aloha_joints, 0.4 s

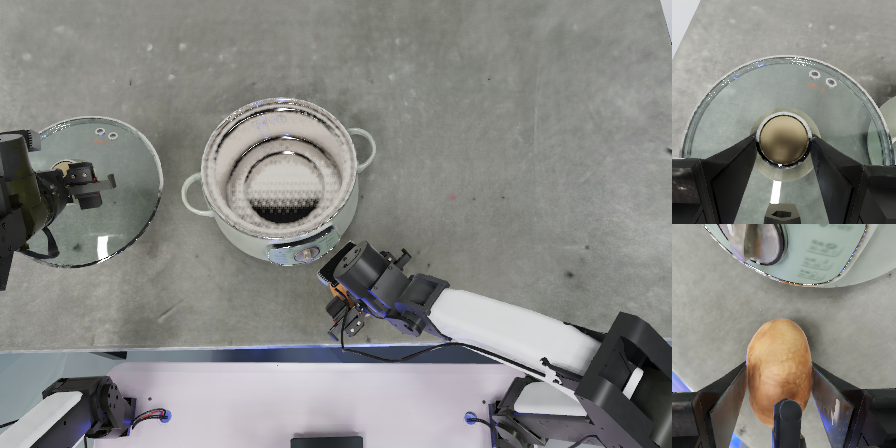R joints 54 83 38 -20 5 6, 191 -62 31, 28 30 -91, 72 -69 0, 53. L joints 3 62 57 -44 -5 -4, 306 337 203, 62 11 -78, 16 -99 0, 45. Camera -12 -36 913, 34 0 -94, 1 -100 0
[0.050, 1.080, 0.989, -0.765, -0.083, -0.068, 0.51, 0.951, 1.443, 0.662, -0.350, 0.080, 0.105, 0.61]

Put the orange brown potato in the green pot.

[0.150, 1.079, 0.748, -0.520, -0.035, -0.028, 0.00, 0.951, 1.443, 0.662, -0.350, 0.080, 0.105, 0.14]
